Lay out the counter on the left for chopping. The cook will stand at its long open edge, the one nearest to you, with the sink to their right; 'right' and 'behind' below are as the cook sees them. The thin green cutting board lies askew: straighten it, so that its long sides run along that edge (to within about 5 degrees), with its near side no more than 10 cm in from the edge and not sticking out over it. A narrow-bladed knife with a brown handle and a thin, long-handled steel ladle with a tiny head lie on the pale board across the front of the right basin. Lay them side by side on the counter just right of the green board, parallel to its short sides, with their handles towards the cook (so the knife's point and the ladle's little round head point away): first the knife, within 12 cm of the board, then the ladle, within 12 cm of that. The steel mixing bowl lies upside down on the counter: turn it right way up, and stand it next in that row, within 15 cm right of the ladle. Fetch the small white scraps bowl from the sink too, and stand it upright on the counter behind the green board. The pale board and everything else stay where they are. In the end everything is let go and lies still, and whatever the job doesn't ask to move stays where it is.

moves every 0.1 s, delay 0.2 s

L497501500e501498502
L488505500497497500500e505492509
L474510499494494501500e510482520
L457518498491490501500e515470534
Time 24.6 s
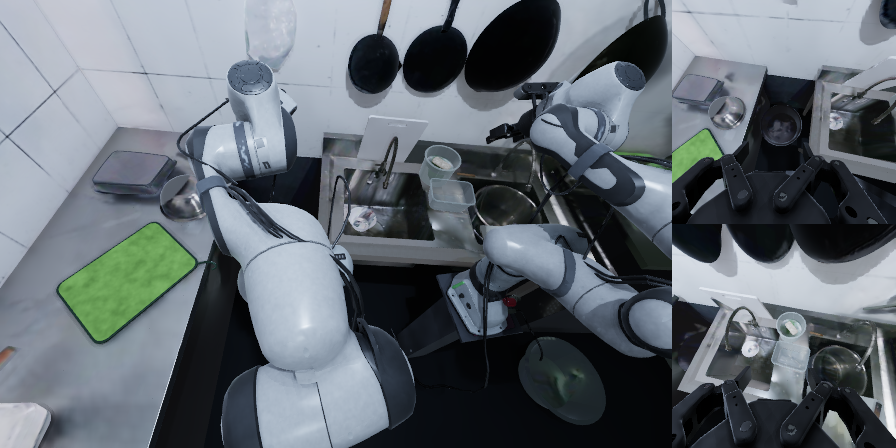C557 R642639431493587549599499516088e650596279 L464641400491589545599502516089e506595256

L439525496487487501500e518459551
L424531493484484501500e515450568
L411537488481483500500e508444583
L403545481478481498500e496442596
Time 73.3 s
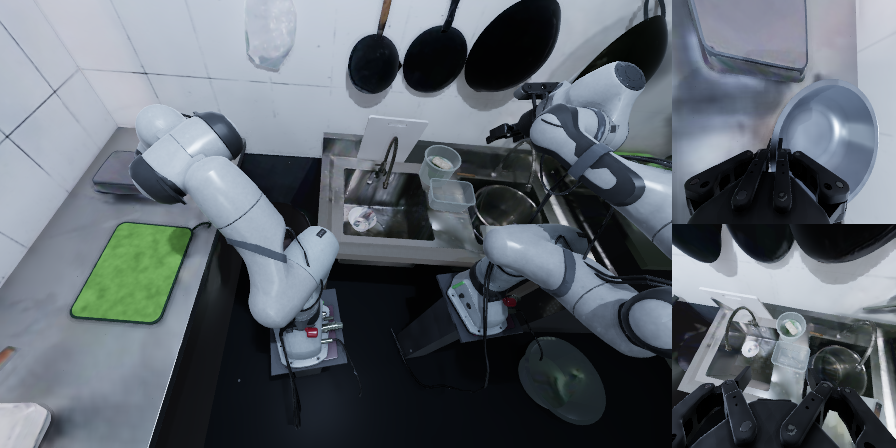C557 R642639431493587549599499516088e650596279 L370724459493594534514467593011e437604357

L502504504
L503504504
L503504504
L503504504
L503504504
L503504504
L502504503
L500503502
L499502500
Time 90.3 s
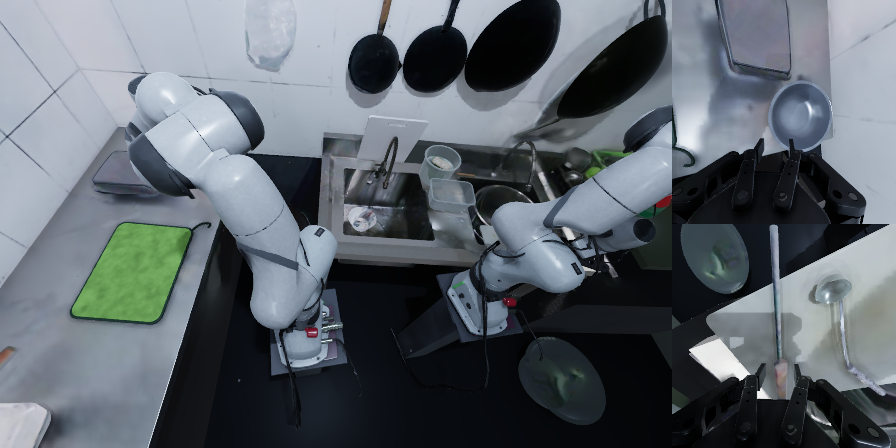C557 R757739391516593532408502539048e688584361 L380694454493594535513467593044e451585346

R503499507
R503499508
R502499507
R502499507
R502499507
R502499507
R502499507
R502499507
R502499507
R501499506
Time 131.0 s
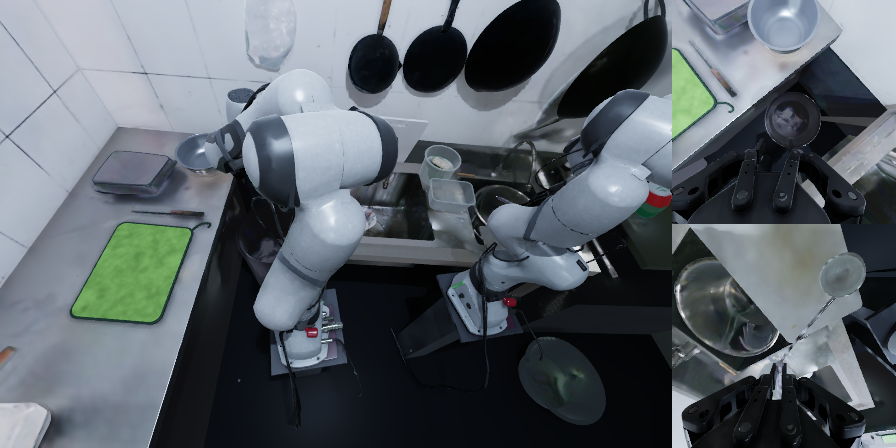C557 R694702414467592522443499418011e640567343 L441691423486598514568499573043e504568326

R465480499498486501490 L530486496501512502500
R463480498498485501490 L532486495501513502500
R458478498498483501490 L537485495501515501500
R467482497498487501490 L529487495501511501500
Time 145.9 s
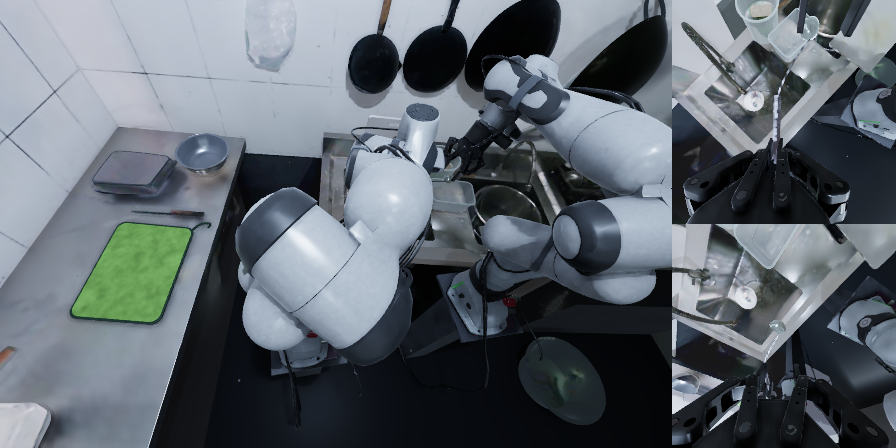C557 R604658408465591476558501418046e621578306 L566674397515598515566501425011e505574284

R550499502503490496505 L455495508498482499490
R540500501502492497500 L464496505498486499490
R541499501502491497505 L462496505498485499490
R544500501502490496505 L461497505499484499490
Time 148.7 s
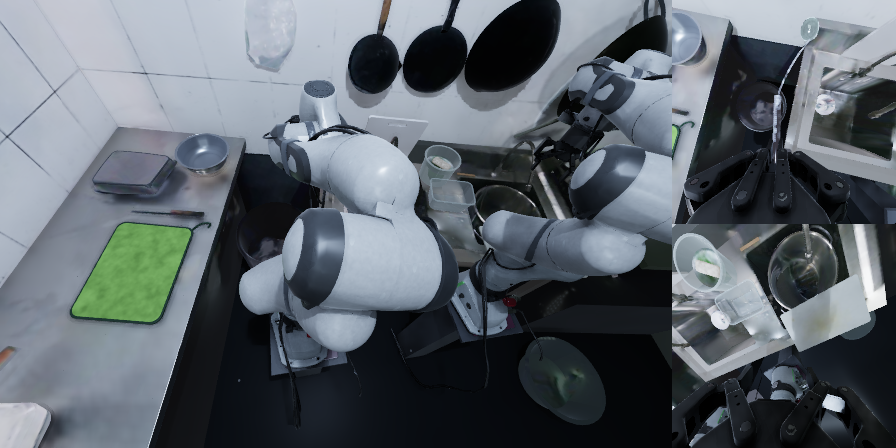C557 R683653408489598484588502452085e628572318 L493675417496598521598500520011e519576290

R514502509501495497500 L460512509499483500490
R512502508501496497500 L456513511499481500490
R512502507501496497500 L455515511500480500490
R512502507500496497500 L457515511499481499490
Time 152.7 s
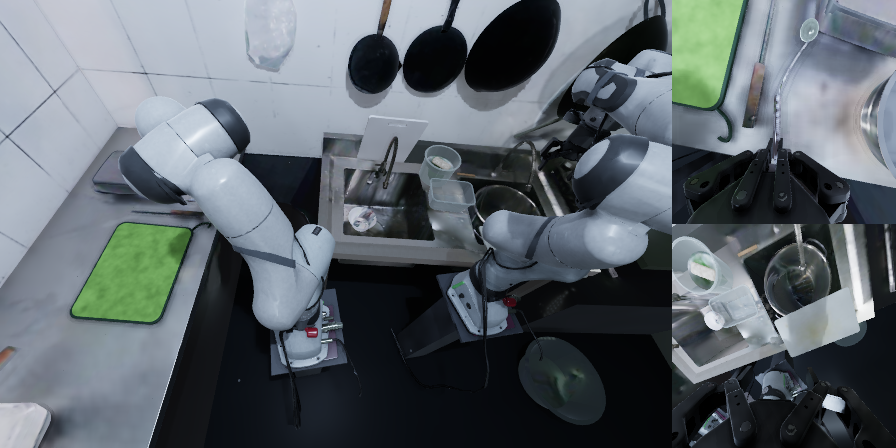C557 R689654410493598484590500457085e630570321 L393731425481598498485499599011e444590347

L496512498
L497511499
L497509499
L497506499
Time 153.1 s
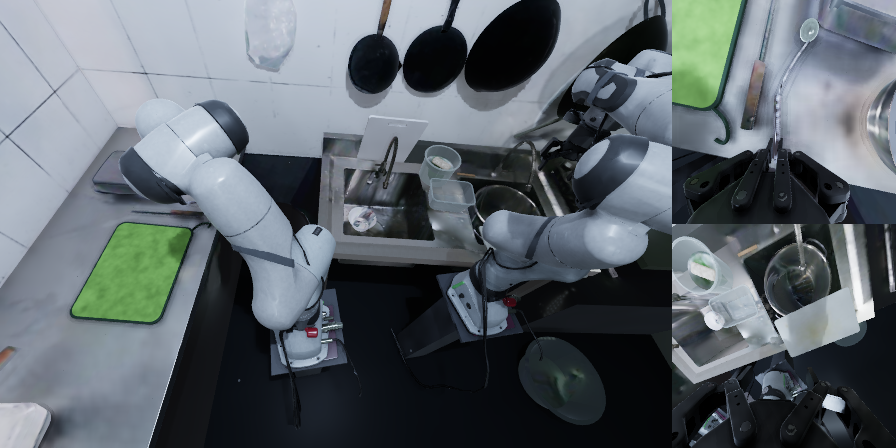C557 R689654410493598484590500457085e630570321 L393733425481598498484499599011e443591348

L497504499
L496503498
L497502499
L498502499
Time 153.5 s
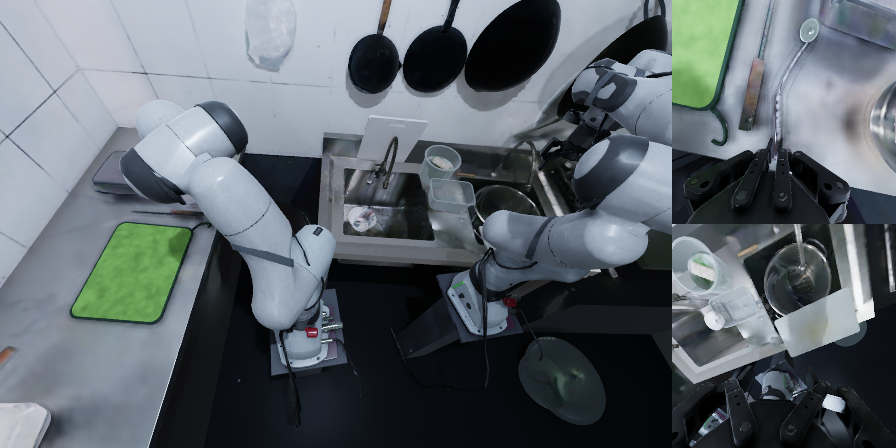C557 R689654410493598484590500457085e630570321 L393735425480598498484499599011e443592348

L498502499
L498502498
L498502498
L499502498
L499502499
L499502499
L499502498
L498502498
L498502498
L498502498499500501531
L499502499499500501531
L499502499499500501530
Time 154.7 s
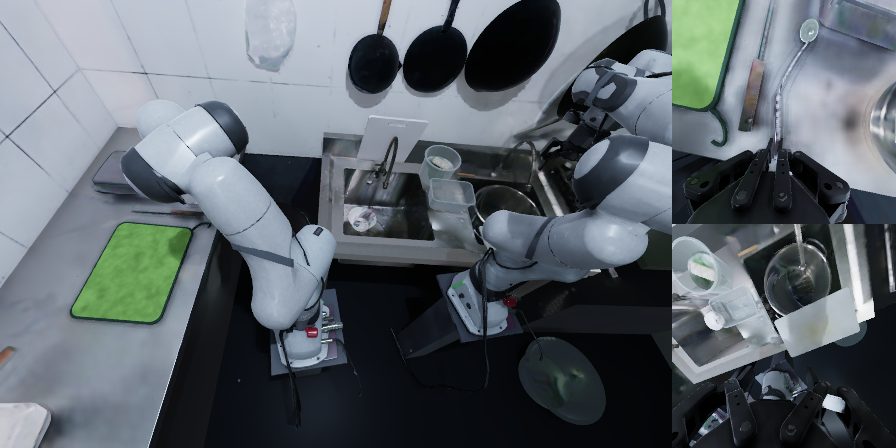C557 R689654410493598484590500457085e630570321 L393735425480598498484499599012e443592349

L500503498499500500521
L500503496499500500512
L500504496
L501504495
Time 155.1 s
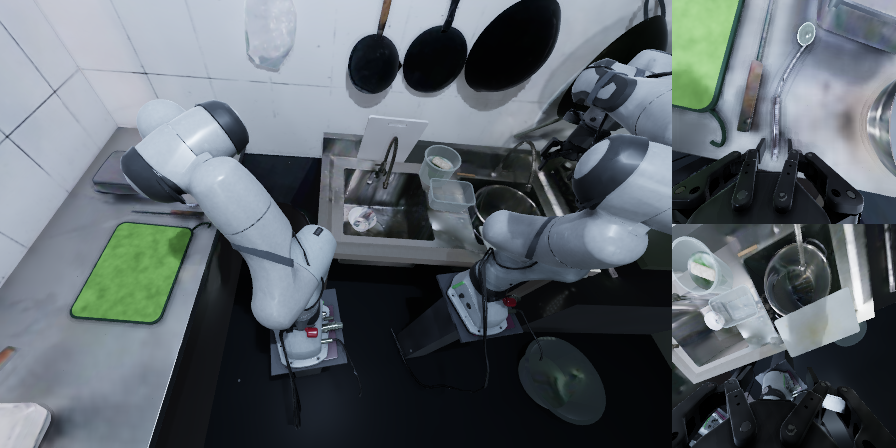C557 R689654410493598484590500457085e630570321 L392734426480598498484499599041e443592349

L501504496
L501504496
L501504496
L501504496
L501504496
L501504496
L505480497
L508456498
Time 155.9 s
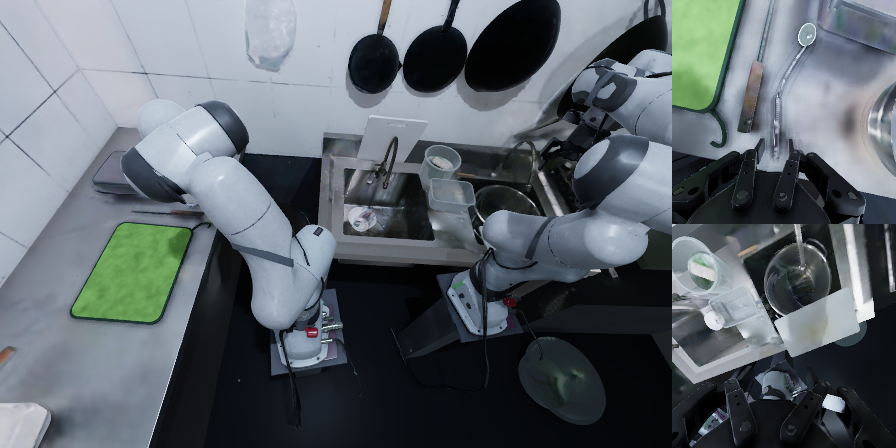C557 R689654410493598484590500457085e630570321 L392735425480598498484499599043e443592349

L512432497
L515416493
L514432487497501500500
L515433482496501500500
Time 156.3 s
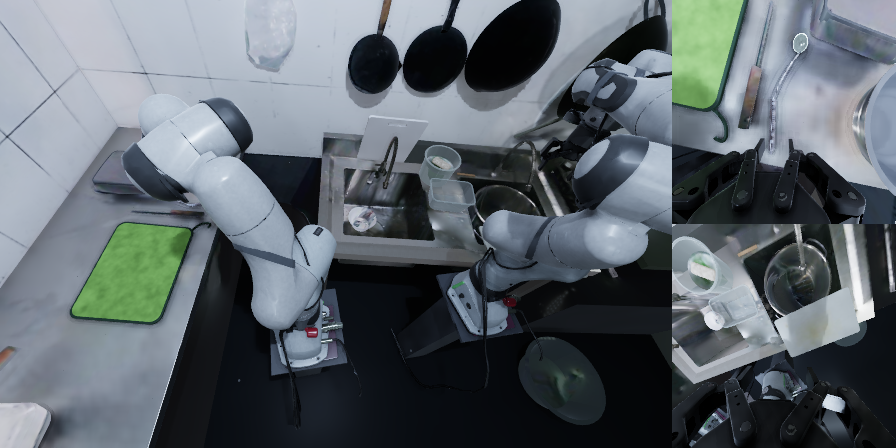C557 R689654410493598484590500457085e630570321 L392726429480598499483497599043e447588347

L518434481496501499500
L516452483497501498500
L513468484497501498500
L511485484497501498500
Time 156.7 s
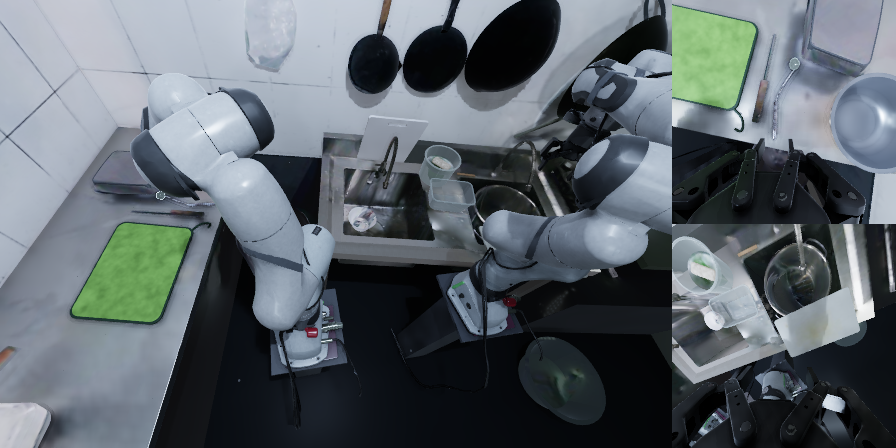C557 R689654410493598484590500457085e630570321 L394706429478598499483497599043e457579342

L510496485498501497500
L509500487498501497500
L508499489498501497500
L508498491498501497500
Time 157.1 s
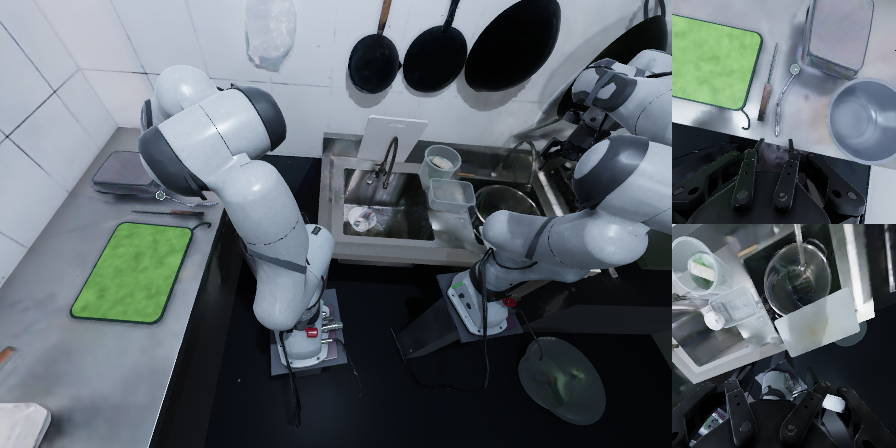C557 R689654410493598484590500457085e630570321 L395701427477597498483498599043e462576340

L508497492499501498500
L508497492499501498500
L508497492499501498500
L507497492499501498500
L507496492
L506496492
L505496493
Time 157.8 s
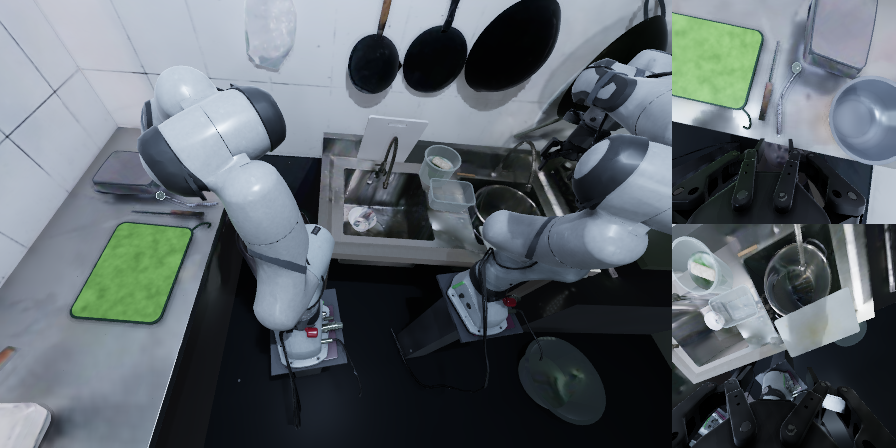C557 R689654410493598484590500457085e630570321 L396701427478598498484499599043e462576340

L505496493
L505496494
L505497494
L505497494
L505497494
L505496494
L505496494
L504496494
L504497494
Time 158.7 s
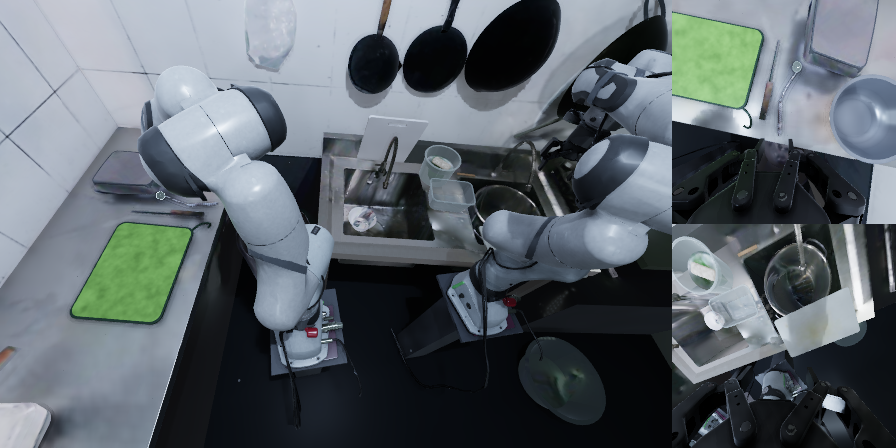C557 R689654410493598484590500457085e630570321 L396701426478598498484499599043e462576339

L504498495
L503498495
L502498496
L502498496
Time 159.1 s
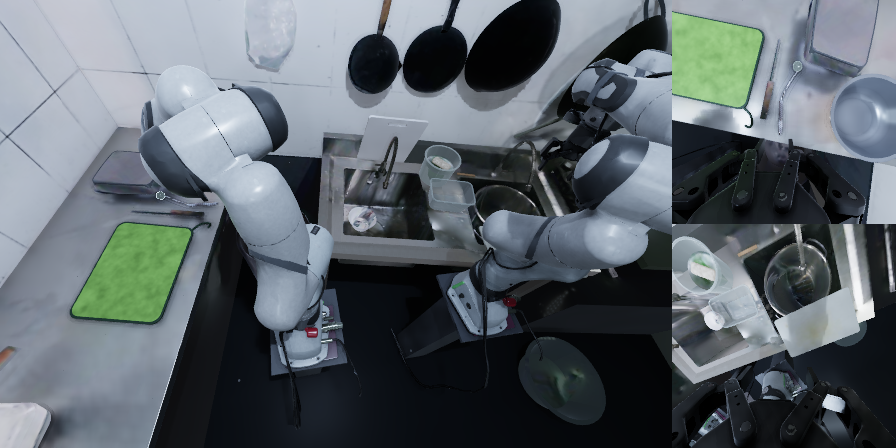C557 R689654410493598484590500457085e630570321 L397701426479598498484499599043e463576339

L502498497
L502498497
L502499497
L502499497
L502499497
L501499497
L501498497
L501498497
L501498497
L502499498
L502499498
L501499498
L501499498
hold
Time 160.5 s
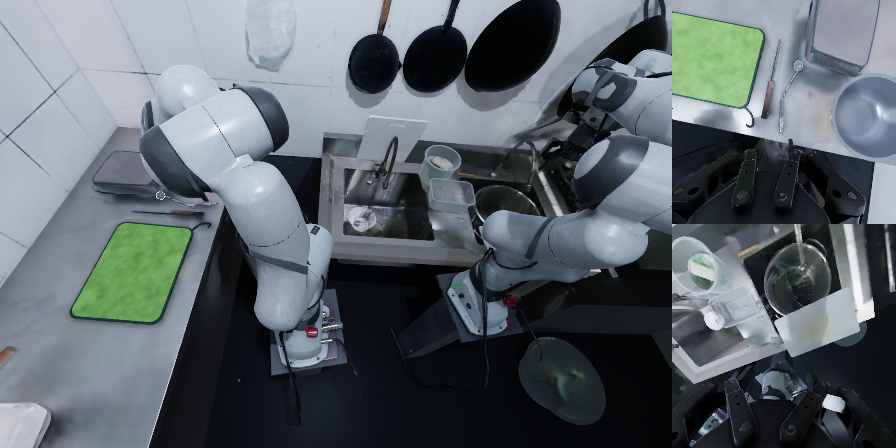C557 R689654410493598484590500457085e630570321 L397700425479598497484499599043e463576339

L502500500499501499500e501500500
L507501504499505500500e502500502
L515503510499509500500e504500505
L525506518498515501500e506500508
L536509526498521502500e509501512
L545512533498526503500e512501515
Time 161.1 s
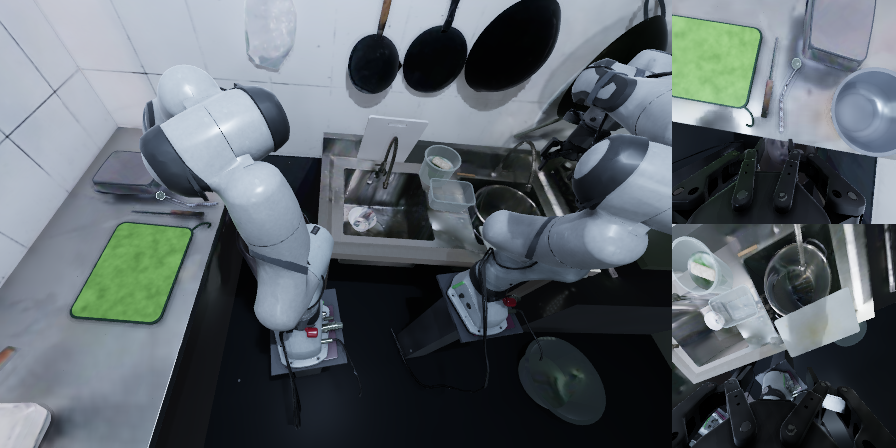C557 R689654410493598484590500457085e630570321 L399701426479598497490500599043e464575339

L552514537498531505500e515501517
L558516538498536506500e518501519
L566517538498541506500e520501519
L574518537498545507500e523501519
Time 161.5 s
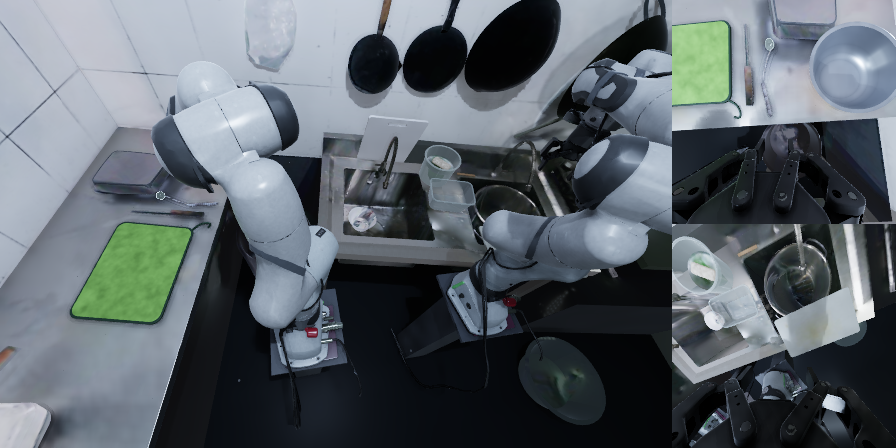C557 R689654410493598484590500457085e630570321 L414704435478598500515503599043e467576343

L581519535498548507500e526501519
L589519531498550507500e529501518
L595519526498552507500e531501516
L601519520498554507500e533501514
